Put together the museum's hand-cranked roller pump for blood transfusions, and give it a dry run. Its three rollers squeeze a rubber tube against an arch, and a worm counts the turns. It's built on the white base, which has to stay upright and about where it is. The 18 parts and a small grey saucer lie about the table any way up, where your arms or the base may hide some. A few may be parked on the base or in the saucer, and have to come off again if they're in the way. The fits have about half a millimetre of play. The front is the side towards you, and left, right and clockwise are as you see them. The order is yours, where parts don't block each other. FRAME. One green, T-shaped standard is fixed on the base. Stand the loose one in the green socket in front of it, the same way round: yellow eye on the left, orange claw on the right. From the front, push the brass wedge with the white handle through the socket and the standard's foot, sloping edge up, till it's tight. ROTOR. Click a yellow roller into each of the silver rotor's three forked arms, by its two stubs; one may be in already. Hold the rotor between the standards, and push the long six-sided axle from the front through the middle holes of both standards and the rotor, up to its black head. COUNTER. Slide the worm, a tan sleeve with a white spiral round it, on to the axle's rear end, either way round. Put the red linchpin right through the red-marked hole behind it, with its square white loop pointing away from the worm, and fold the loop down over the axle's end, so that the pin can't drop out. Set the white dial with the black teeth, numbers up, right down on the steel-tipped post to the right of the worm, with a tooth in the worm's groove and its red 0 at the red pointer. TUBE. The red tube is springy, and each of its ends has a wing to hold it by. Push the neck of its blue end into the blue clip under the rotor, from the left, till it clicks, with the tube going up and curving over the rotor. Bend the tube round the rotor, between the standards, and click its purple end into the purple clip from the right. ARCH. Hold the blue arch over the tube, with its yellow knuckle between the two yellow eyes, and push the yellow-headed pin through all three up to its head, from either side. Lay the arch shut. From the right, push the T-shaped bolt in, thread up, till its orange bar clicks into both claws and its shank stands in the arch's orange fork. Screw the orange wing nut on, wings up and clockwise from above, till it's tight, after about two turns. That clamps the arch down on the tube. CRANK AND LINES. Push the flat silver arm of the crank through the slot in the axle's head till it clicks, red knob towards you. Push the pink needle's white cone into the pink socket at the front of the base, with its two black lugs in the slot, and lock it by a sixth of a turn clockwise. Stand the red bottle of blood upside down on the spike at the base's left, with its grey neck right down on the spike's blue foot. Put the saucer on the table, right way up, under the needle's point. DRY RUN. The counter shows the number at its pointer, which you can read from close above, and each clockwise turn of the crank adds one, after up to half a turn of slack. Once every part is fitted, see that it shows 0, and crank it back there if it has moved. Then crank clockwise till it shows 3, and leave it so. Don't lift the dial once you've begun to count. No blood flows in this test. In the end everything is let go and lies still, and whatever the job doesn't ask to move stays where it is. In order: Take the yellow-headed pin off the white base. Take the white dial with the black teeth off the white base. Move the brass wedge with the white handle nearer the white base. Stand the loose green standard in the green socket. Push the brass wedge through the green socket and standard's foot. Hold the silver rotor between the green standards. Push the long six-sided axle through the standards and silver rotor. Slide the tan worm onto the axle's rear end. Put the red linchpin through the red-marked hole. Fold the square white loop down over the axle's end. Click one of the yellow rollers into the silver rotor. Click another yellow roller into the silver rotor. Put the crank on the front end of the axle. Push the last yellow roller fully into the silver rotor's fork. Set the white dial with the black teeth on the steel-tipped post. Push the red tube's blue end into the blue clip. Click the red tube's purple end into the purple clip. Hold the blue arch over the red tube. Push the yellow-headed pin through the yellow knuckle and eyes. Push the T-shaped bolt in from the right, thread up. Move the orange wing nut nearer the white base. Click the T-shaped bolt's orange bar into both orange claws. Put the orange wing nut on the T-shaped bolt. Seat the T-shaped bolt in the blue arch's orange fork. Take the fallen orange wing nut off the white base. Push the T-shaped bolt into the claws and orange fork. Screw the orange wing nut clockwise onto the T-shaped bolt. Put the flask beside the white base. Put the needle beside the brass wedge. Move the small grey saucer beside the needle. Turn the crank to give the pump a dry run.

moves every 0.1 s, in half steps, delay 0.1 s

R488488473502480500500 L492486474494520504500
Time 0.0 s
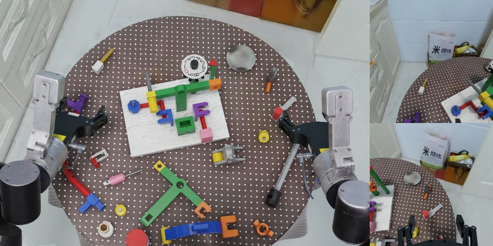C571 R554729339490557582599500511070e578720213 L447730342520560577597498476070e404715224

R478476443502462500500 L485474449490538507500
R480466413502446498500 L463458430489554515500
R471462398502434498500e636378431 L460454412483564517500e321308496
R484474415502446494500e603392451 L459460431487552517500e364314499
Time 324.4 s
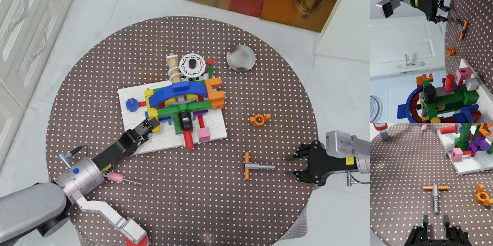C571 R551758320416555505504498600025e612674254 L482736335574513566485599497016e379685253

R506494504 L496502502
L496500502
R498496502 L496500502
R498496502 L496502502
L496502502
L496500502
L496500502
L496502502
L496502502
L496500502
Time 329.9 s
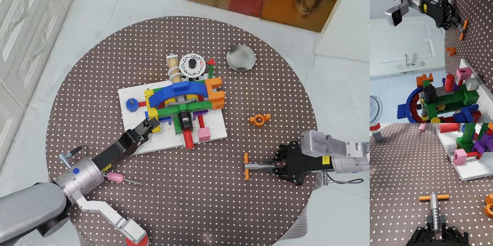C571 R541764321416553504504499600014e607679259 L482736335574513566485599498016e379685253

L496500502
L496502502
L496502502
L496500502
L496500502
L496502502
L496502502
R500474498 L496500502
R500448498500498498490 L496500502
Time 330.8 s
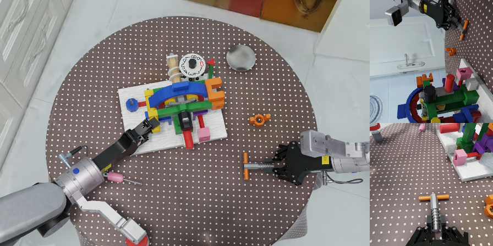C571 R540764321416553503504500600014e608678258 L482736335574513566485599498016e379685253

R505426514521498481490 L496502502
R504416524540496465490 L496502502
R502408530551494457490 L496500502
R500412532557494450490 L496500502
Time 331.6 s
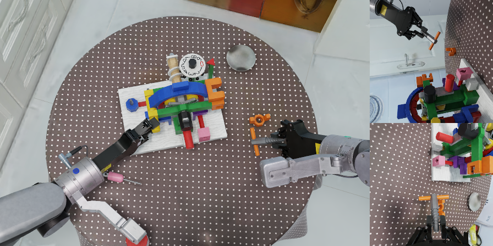C571 R541738330451577541478444580014e619660244 L482736335574513566485599498016e379685253

R473470522562470468490 L496502502
R472476524562468470490e500516496 L496502502
R471486520556462472490e498520498 L496500502
R471492518552458474490 L496500502
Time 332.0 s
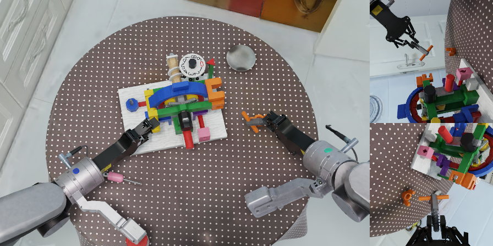C571 R536731336457563565447424538014e619661242 L482736335574513566485599498016e379685253

R475492520546452475490 L496502502
R479496519542448473490 L496502502
R486492525536444474490 L496500502
R485492523530440472490 L496500502
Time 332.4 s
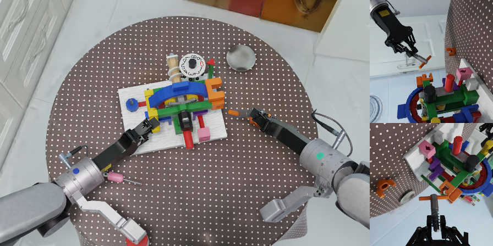C571 R531730339445550566430429494014e619663243 L482736335574513566485599498016e379685253

R488490529528436472490 L496502502
R488490527524432472490 L496502502
R490490531524432470490 L496500502
R488486531524432470490 L496500502
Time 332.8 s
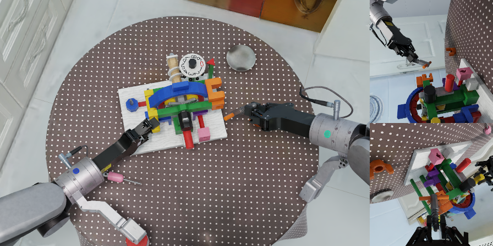C571 R528729342426553540434453441014e615661253 L482736335574513566485599498016e379685253

R486486529522432470490 L496502502
R484486531522432470490e437486584 L496502502
R482486531524430472490e427484585 L496500502
R480486531524430474490 L496500502
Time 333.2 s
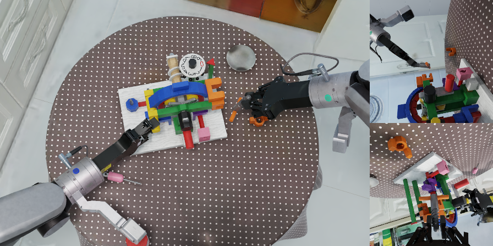C571 R526729345425566510466476409014e604658269 L482736335574513566485599498016e379685253

R482490529524430470490 L496502502
R482488527524430470490 L496502502
R468488530515452477490 L496500502
R458490533507476484490
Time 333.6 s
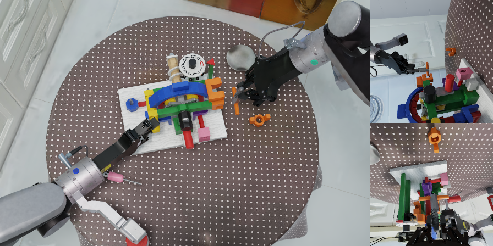C571 R523728350441579487511493401014e587655284 L482736335574513566485599498016e379685253

R471494520503490492490 L496502502
R489496509e479486509 L496502502
R500496504e494486502 L496500502
R500496506 L496500502
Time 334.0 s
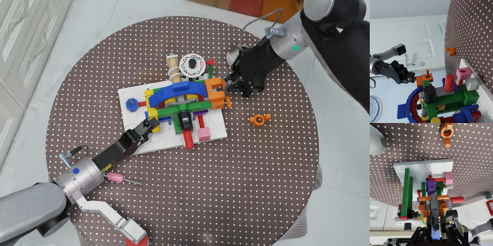C571 R519727352446582484518493402014e577653288 L482736335574513566485599498016e379685253

R498494504 L496502502
R498496504 L496500502
R498496504 L496500502
R498496504
R498496504 L496502502
R498496504 L496502502
R498496502 L496500502
L496500502
L496502502
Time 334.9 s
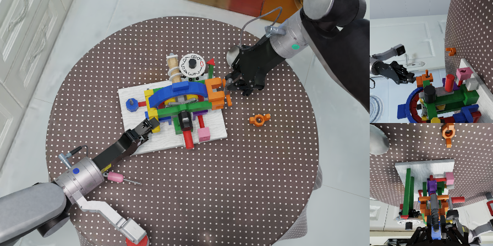C571 R519727353446583485518494402014e577652289 L482736335574513566485599498016e379685253

L496502502
L496500502
R496500500 L496500502
R490498501 L496500502
R486498499500498502490 L496502502
R486500497500498504490 L496502502
R488500499
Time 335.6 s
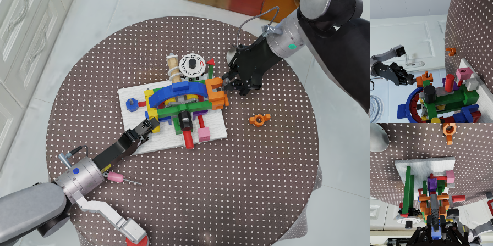C571 R518727353446583485519494402014e576652289 L482736335574513566485599498016e379685253

R490502497e492488503
R490500497e490484503 L496500502
R494500498
R492498499
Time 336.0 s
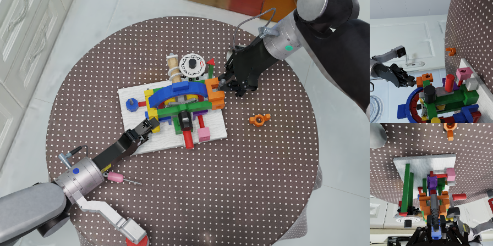C571 R516727352445582485518494402014e575651289 L482736335574513566485599498016e379685253

R490498499
R488498497
R484498497
R482498497
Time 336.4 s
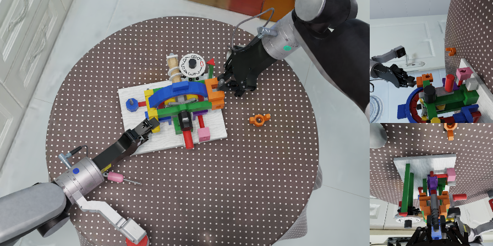C571 R515727352445582485518494402014e575650289 L482736335574513566485599498016e379685253

R484498497
R488500497502500494490e486478503
R492500499501500490490e482470503
R494498498503498488490
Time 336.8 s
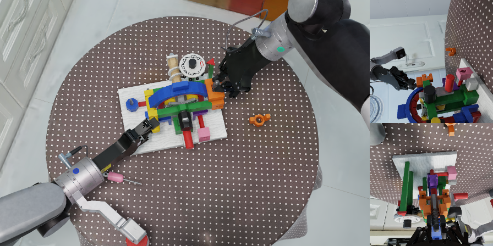C571 R513727352447584485518494402014e573648290 L482736335574513566485599498016e379685253

R494500498503498490490
R496500498502498494490
R496500498
R496500498
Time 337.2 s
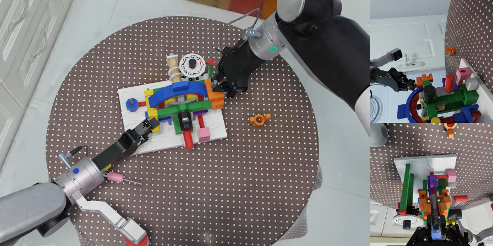C571 R512727352452587486518495402014e571645290 L482736335574513566485599498016e379685253

R496500498
R496498498
hold
hold
hold
hold
hold
R498502498
hold
R500504498
R500506498
R500504498
R500504498
R500504498
R500504498
R500504498
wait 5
R500502498500500500514
R500502498500500500514
R500502498500500500512
R504500502
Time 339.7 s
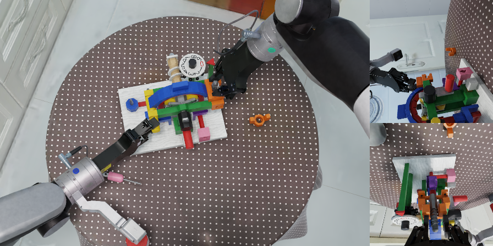C571 R512727351452587486519495402025e571645290 L482736335574513566485599498016e379685253

R504500502
R506500504
R506500506
R506500504
R504500504
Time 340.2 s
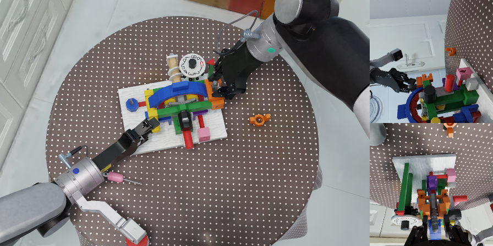C571 R512728351452587486519495402026e571645290 L482736335574513566485599498016e379685253

R504500502
R506500504
R506500504
R506500504
R504500502
R504500502
R504500502
R506500504
R506500504
R506500504
R506500504
R504500504
R504500502
R504500502
R504500502
R504500504
R504500504
R504500502
R504500502
R504502502
R504500502
R504500502
R504500502
R512484505
R520468507
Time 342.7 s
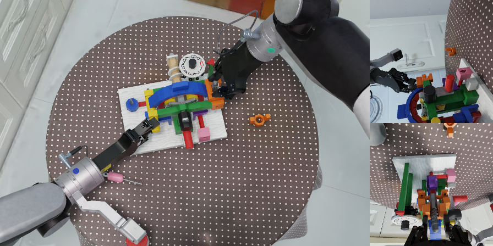C571 R512728351452587486519495402026e571645290 L482736335574513566485599498016e379685253

R531456510500506498500
R535454510500512498500
R538490501495540490534
R540528493493564484534
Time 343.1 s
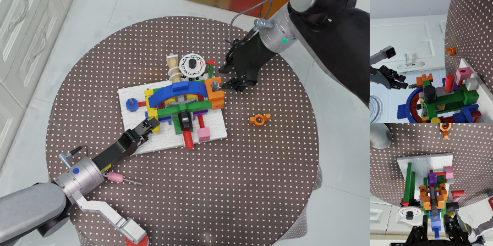C571 R516720352453587488515494401026e574641288 L482736335574513566485599498016e379685253

R543546481491570483524
R543546481491570483507
R541548481491570483500
R539548479491572483500
